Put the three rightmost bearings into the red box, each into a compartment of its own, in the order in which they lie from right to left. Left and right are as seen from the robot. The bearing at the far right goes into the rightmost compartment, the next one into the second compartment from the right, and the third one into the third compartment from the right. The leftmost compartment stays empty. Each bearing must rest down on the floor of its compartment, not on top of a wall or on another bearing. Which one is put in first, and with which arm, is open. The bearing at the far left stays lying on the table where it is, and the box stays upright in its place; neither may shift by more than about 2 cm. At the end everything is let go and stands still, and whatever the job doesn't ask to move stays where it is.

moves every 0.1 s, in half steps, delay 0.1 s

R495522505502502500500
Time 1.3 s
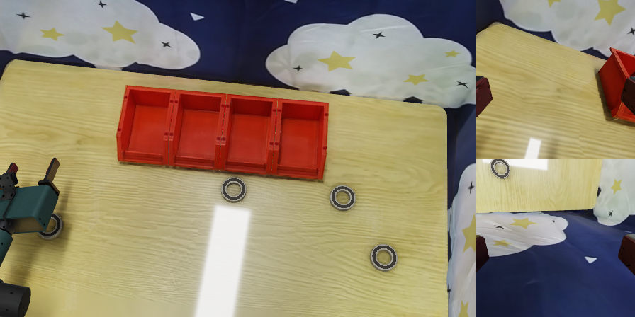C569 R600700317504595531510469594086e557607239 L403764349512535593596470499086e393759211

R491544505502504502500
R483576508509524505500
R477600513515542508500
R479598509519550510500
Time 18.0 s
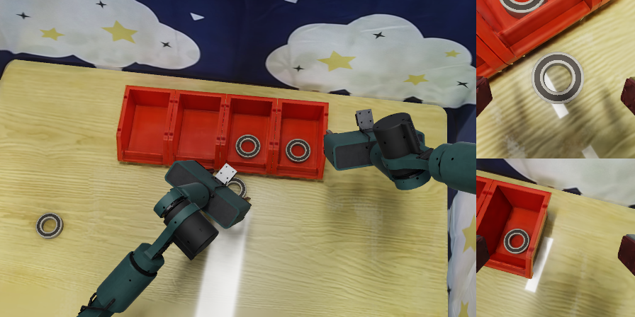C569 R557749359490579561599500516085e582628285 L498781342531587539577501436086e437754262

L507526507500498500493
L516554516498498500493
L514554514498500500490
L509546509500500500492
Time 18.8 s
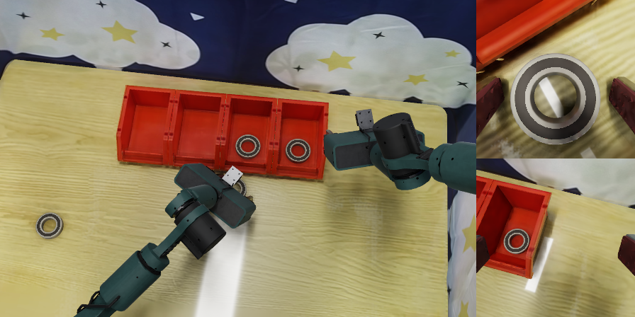C569 R557749359490579561599500516085e582628285 L501793345532587539578500437056e435755262

L500500500500500500488
L500500500500500500489
L500500500500500500489
L500500500500500500489
L500474498
L499448494
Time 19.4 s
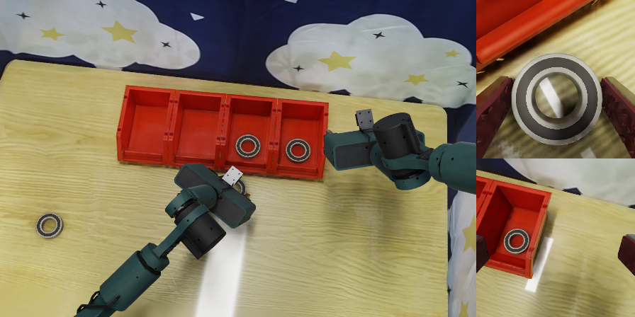C569 R557749359490579561599500516085e582628285 L500792344530587538578500437055e437754262

L492410501510480497490
L485380512519458492490
L459406547523446489490
L433438581527440491490
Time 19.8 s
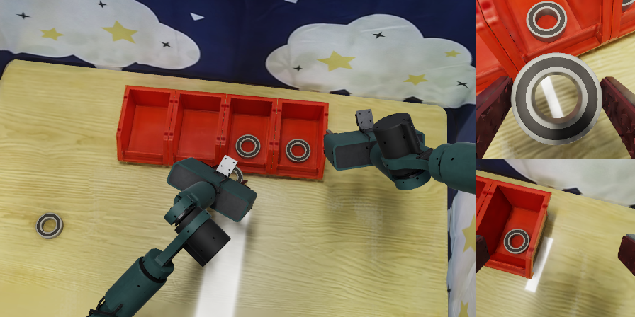C569 R557749359490579561599500516085e582628285 L496770349523580556592501461055e440752261

L430474585523450493490
L435500581517462494490
L455504558510480497490
L472502536
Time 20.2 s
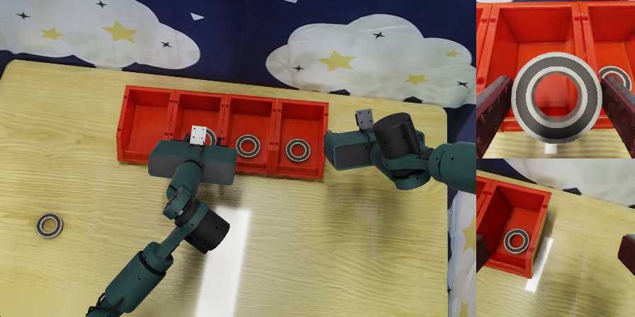C569 R557749359490579561599500516085e582628285 L482768366507571570599501489055e440752262

L486502518
L497500504
hold
hold
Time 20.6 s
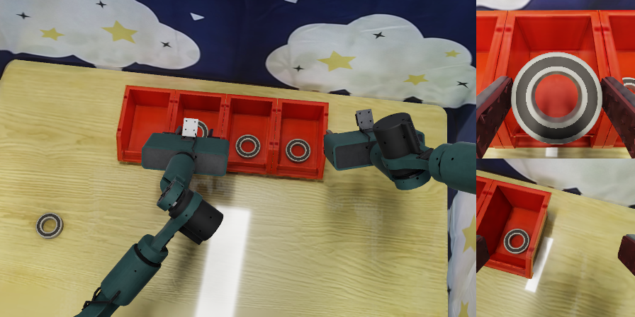C569 R557749359490579561599500516085e582628285 L481768368507571571599500489055e438753263

L494524503
L488548503
L494574513498498500490
L499590526
L500570520
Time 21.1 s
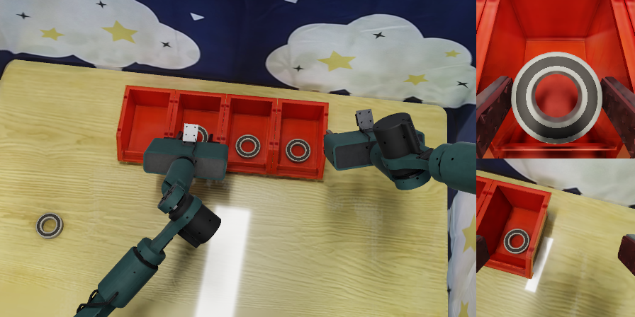C569 R557749359490579561599500516085e582628285 L480783371507571570599500490055e435755263

L499544512
L499524508
L500510502
L500504500502500500514
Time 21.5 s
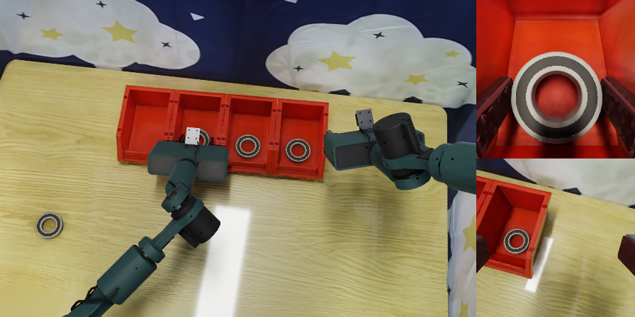C569 R557749359490579561599500516085e582628285 L480789372507571570599500490055e433755264

hold
L500502500500500502496
L500500500500500500490
hold
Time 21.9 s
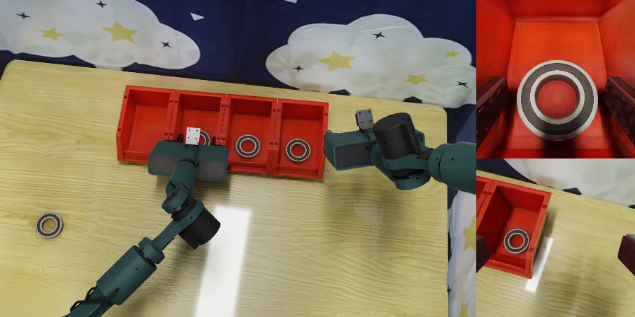C569 R557749359490579561599500516085e582628285 L480789373507570571599501490060e433756263

hold
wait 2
L498482482
L496464464
L495450446
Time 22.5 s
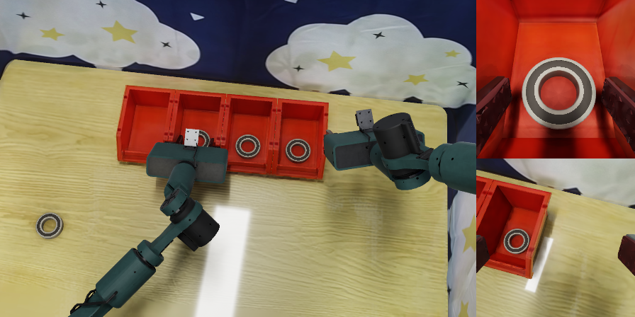C569 R557749359490579561599500516085e582628285 L479786369507570571599501490059e434756260

L494438434
L494438434
L494440436
L496456452498500500527
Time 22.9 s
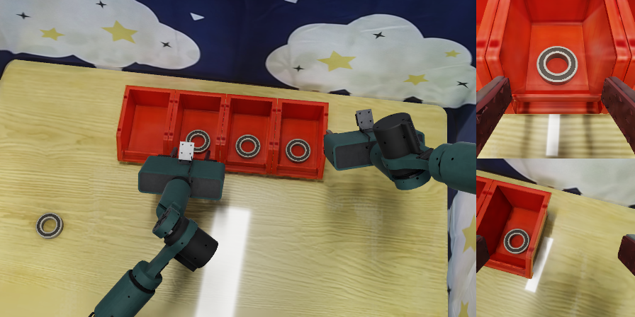C569 R557749359490579561599500516085e582628285 L478771355507570571599501490059e436756253

L498474470498500500527
L500488484500500500514
L500498496
hold
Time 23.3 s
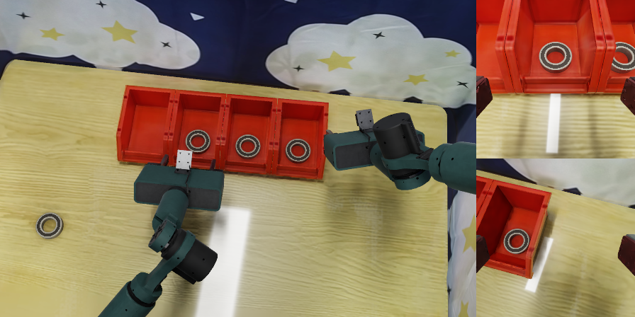C569 R557749359490579561599500516085e582628285 L478768351507570571599501489086e437756250

hold
hold
hold
hold
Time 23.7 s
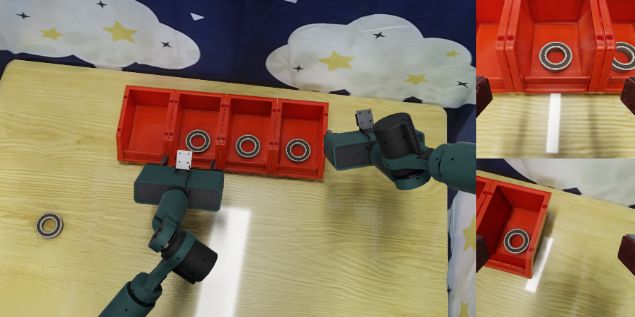C569 R557749359490579561599500516085e582628285 L478768351507570571599501489086e437756250

hold
hold
hold
hold
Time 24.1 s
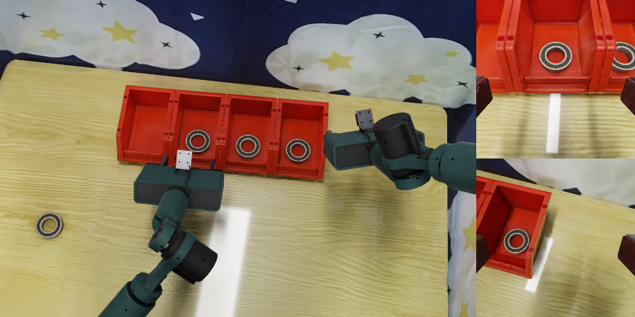C569 R557749359490579561599500516085e582628285 L478768351507570571599501489086e437756250

hold
hold
hold
hold
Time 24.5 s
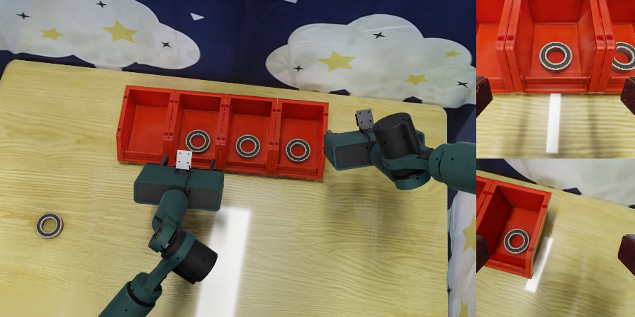C569 R557749359490579561599500516085e582628285 L478768351507570571599501489086e437756250

done
